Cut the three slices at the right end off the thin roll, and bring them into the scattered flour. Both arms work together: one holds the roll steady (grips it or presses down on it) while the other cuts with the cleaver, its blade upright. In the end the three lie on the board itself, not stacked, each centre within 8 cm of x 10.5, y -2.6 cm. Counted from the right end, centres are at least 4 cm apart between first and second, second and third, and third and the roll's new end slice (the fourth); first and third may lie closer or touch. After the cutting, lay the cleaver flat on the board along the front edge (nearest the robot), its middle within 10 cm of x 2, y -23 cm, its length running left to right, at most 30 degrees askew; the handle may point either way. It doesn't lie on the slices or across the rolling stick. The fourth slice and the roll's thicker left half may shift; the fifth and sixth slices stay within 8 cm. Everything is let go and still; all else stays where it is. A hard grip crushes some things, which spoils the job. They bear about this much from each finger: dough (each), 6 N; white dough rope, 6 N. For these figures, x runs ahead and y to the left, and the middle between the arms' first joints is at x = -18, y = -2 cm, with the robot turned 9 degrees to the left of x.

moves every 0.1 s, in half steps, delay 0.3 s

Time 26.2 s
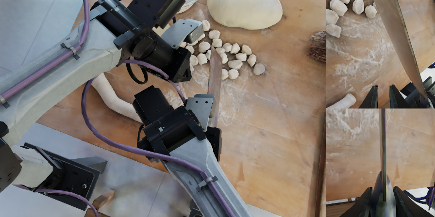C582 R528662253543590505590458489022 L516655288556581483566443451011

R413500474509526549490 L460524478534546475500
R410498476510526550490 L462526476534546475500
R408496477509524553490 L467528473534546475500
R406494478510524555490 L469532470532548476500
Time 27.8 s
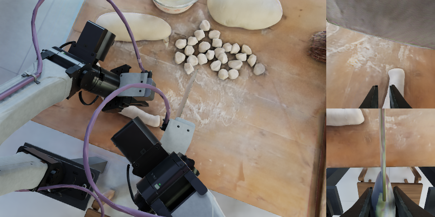C582 R504661243498600509593505464022 L495673277570568478485484402011

L488522470499516491500
L487524468498516489500
L485526465496516490500
L485524465496516490500
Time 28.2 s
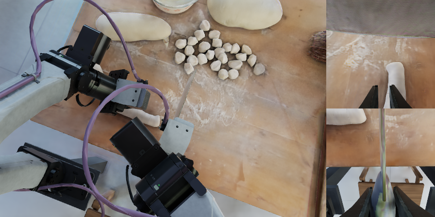C582 R503661243497600509593506464022 L493675275571566477474495404011

L487522463496514490500
L491518466493510493500
L493514469490506495500
L495512473486502497500
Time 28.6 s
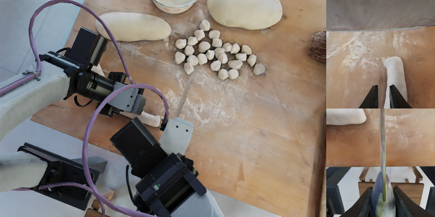C582 R503661243497600509593506464022 L491678274572565476467502406011

L496510474485500498500
L496510474485500498500
L495510473483500499500
L495510477486500500500
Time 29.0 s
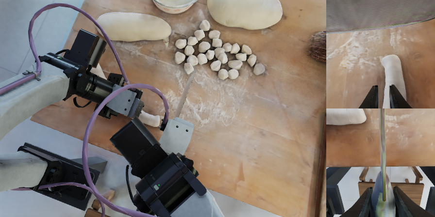C582 R503661243497600509593506464022 L491678274572565475463505407011

L497504483490500499500
L498500489494500499500
L499500494
hold
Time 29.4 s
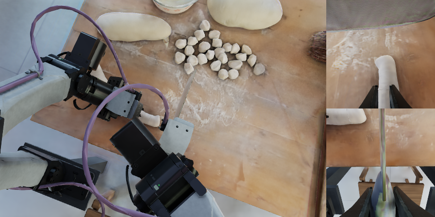C582 R503661243497600509593506464022 L491680271572563472463501407011

hold
hold
R491500505 L506506499
R480502510 L511512495
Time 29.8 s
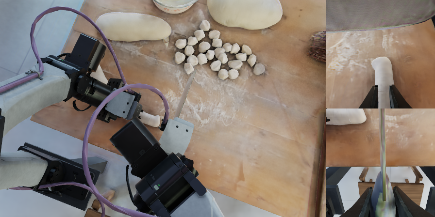C582 R503661243497600509593506464022 L490680270573562471463499407011

R472504512 L514518496
R469504514 L516520499
R470502516 L514520503
R470502516 L511520507
R478500514 L509514506
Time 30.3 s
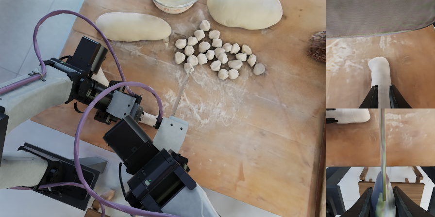C582 R500662244498600508594505465022 L491681269573562470463499407011

R481500512 L507512507
R486500511 L507512507
R486500511 L506514506
R487500510 L504514507
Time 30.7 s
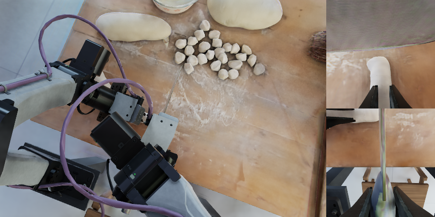C582 R495663246497600508594506465022 L492684269573562470463499407011

R493500507 L501518506
R499498506 L497522507
R500498504 L495520508
R500498504 L496518505503500505500
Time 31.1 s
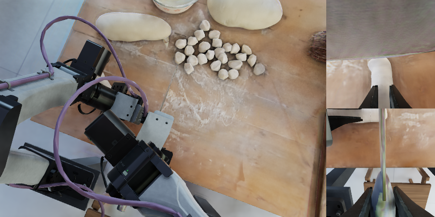C582 R493663246497600508594506465022 L492685269574561470463499407011

R500498504 L496518505504500507500
R500498504 L496518505505500509500
L494518506505500509500
L494518506505500509500
